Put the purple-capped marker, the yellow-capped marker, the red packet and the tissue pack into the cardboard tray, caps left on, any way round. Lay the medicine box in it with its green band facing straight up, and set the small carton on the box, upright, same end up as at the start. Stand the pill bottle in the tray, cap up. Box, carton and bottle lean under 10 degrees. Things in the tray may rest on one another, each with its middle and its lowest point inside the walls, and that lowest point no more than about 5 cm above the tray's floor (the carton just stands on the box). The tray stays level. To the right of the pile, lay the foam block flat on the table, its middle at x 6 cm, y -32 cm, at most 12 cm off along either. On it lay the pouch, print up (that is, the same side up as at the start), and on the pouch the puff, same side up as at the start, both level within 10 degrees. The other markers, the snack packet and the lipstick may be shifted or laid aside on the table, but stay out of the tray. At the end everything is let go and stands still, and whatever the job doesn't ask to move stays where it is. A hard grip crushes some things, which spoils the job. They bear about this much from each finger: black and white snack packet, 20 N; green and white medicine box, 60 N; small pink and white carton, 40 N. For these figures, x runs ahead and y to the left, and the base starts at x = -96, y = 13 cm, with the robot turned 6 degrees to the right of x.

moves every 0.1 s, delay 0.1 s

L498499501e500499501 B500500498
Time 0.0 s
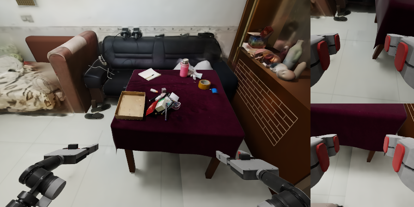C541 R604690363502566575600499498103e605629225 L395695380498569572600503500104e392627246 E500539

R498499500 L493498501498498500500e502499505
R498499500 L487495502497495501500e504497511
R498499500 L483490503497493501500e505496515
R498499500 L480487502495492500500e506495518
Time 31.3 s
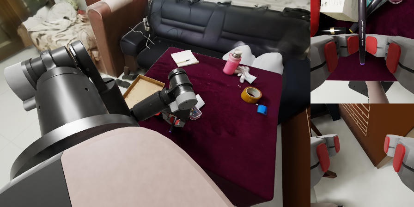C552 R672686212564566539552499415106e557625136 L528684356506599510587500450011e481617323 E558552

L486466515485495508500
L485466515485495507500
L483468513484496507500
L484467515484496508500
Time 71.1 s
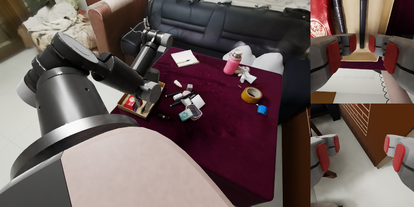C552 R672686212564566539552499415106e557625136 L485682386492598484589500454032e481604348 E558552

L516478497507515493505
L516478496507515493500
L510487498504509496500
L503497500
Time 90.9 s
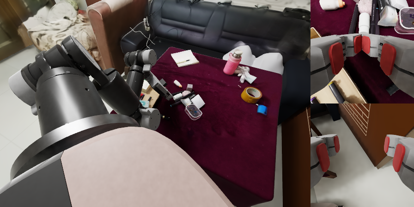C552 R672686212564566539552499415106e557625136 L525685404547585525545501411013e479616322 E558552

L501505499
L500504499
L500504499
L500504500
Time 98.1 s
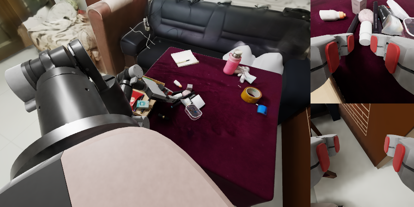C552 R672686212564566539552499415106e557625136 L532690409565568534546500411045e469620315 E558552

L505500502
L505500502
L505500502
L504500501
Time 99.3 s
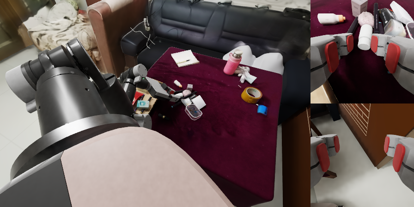C552 R672686212564566539552499415106e557625136 L536690411565568534546500411046e471620317 E558552

L502500500
L503500501
L503500501
L503500500
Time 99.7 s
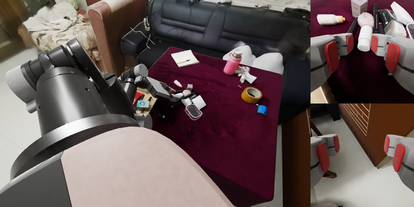C552 R672686212564566539552499415106e557625136 L537690412565568534546500411046e471619317 E558552

L502500500
L502500501
L502500501
hold
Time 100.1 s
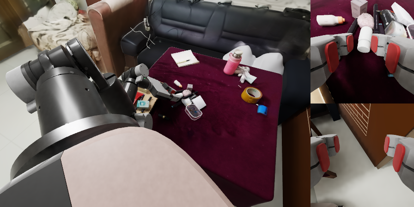C552 R672686212564566539552499415106e557625136 L538690412565568534546500411046e472619318 E558552

hold
hold
hold
L499500499500500500480
L498500498500500500480
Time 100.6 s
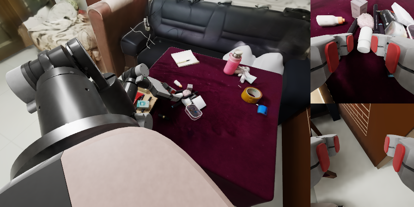C552 R672686212564566539552499415106e557625136 L538690412565568534546500411029e472619318 E558552

hold
hold
hold
hold
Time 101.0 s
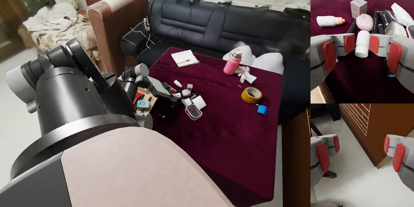C552 R672686212564566539552499415106e557625136 L538690412565568534546500411022e472619318 E558552

L500497500500500500505
L500494500
L500487500
L500481500
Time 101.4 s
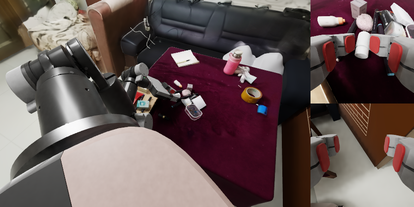C552 R672686212564566539552499415106e557625136 L537688412565569533545500411025e472619319 E558552

L497480502501504507500
L493481502503509513500
L492479503504510515500
L491480503503509515500
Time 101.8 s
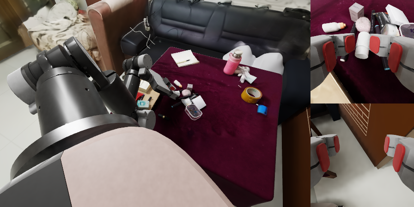C552 R672686212564566539552499415106e557625136 L534681411556578529535509407025e476617324 E558552

L492480503503509515500
L491480504504510515500
L491482503503510515500
L492481503503509515500
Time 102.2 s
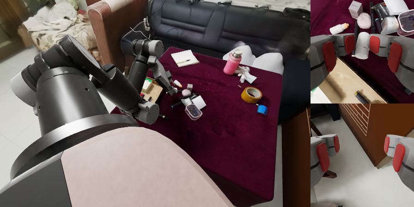C552 R672686212564566539552499415106e557625136 L530673412541588525518519404025e480612335 E558552

L492480503504509515500
L492481503503510515500
L492481503503510515500
L491480503504510515500
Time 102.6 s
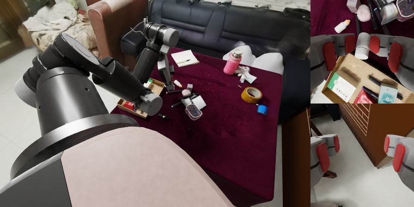C552 R672686212564566539552499415106e557625136 L526665413523594524499525403025e485605344 E558552

L491480503504510515500
L492481502503509515500
L496489502502505509500
L500496502
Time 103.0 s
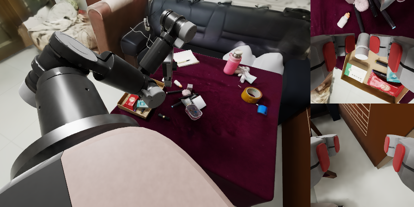C552 R672686212564566539552499415106e557625136 L523658414508596527482528406025e489599349 E558552

hold
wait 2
L492509499501502505500e499503497
L470528499503508518500e498511490
L447543500506516533500e497518482
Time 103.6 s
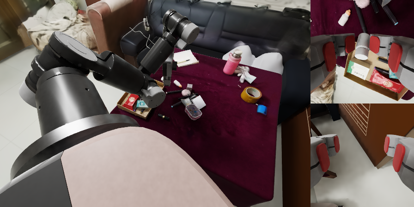C552 R672686212564566539552499415106e557625136 L516663415498596529474528407025e489601347 E558552

L439541502508523542500e495523476
L447528505509528543500e494523473
L465513507508527536500e494520475
L483506504505518523500e495512484
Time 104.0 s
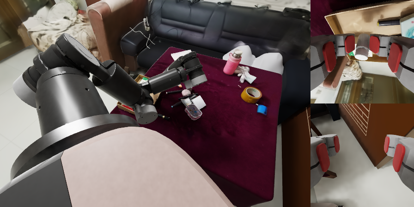C552 R672686212564566539552499415106e557625136 L495674417459577550431510429024e487608339 E558552

L495502501502507508500e498504494
hold
hold
hold
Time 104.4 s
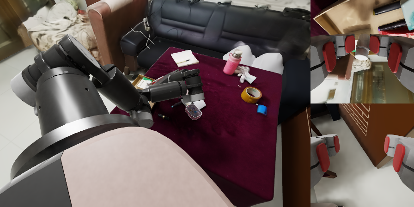C552 R672686212564566539552499415106e557625136 L494675418457573554426506433024e486610336 E558552

hold
L501505500501500501500
L502509500
L501510499502500500500
L501508499
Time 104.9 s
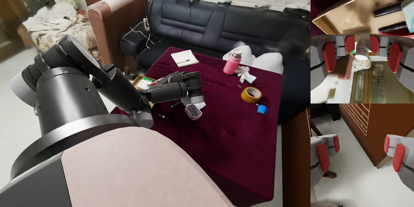C552 R672686212564566539552499415106e557625136 L494678418457572555426507433024e486611335 E558552

L501508499502500501500
L501507500
L500506500
L500505500501500500500
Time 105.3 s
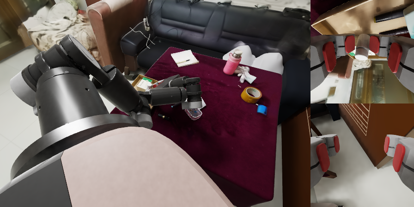C552 R672686212564566539552499415106e557625136 L495681418456570556426507433024e486611334 E558552

L500505499
L501505499502500501500
L501504500
L501503500
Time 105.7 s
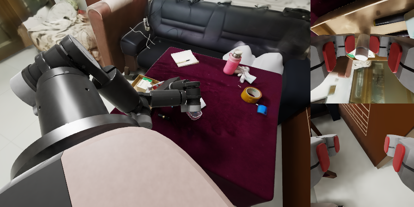C552 R672686212564566539552499415106e557625136 L494683417456569558426508433024e486611334 E558552

L500503500
L500503500
L501503500501500500500
L501503500
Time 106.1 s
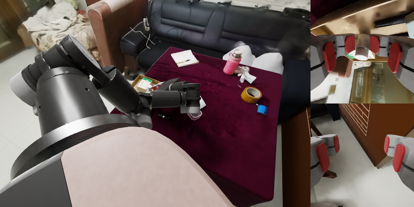C552 R672686212564566539552499415106e557625136 L495684417456568558426508433024e486611334 E558552

L500503499
L500502500
L500502500501500500500
L501502500
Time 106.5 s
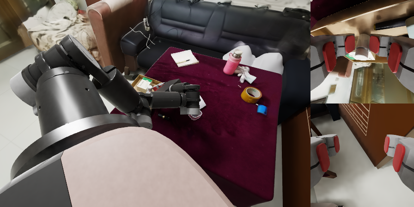C552 R672686212564566539552499415106e557625136 L495685417456568559426509433024e486611333 E558552

L501502500
L500502500
L500502500501500500500
L501502500
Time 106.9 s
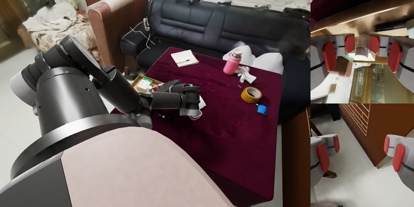C552 R672686212564566539552499415106e557625136 L495686417456567559426510434024e487611333 E558552

L501502500
hold
hold
hold
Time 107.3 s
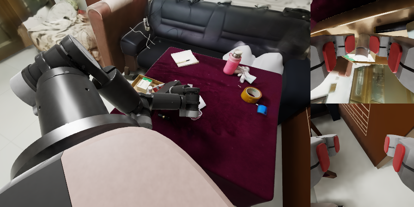C552 R672686212564566539552499415106e557625136 L495687417455567559426510434024e487611333 E558552

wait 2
L500500500501500500524
L500500500501500500524
L500500500500500500507
hold
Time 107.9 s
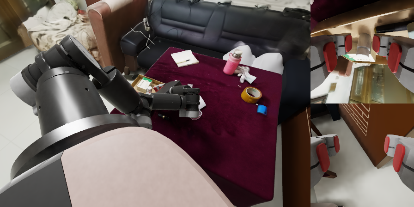C552 R672686212564566539552499415106e557625136 L495687417456567560426510434043e487611333 E558552

L500496500
L500494500
L500487500
L500481499
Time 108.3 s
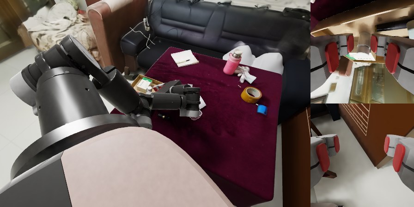C552 R672686212564566539552499415106e557625136 L495684417456567560426510434048e487611333 E558552

L500479500501493496500
L500478500502487491500
L501477500502486489500
L501477500502485489500
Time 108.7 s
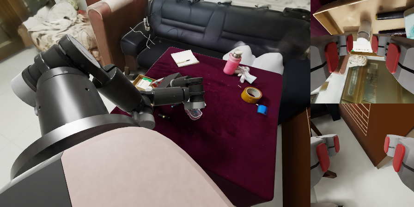C552 R672686212564566539552499415106e557625136 L494675417454570555438518424046e489609334 E558552

L501486501501491494500
L501496501500498498505
hold
hold
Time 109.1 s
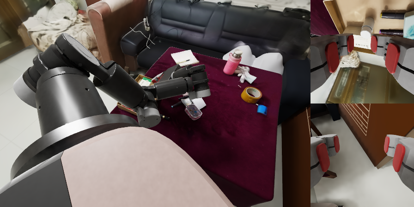C552 R672686212564566539552499415106e557625136 L495671417454572552445523419047e491606336 E558552

hold
hold
hold
hold
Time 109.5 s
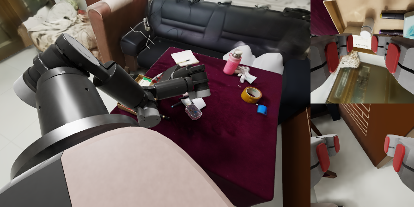C552 R672686212564566539552499415106e557625136 L495671417454572552445523419047e491606336 E558552

hold
L500500500500500500505
hold
hold
